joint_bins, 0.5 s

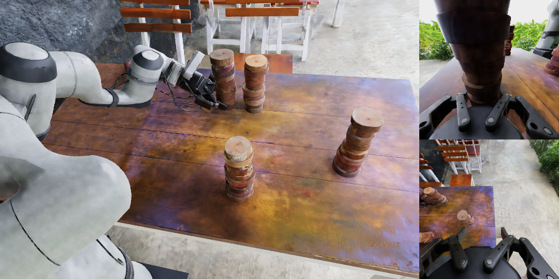R joints -7 -65 -5 -162 -1 126 -10, 349 -347 402, 50 -2 -87, -2 -100 1, 88. L joints -127 -84 121 -84 2 117 113, 637 175 30, -13 -91 -39, -99 14 1, 73. Camera -97 -1 707, 62 22 -75, 23 -97 -10

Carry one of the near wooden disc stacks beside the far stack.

128 128 128 128 128 128 128 255 123 129 133 133 123 126 132 94
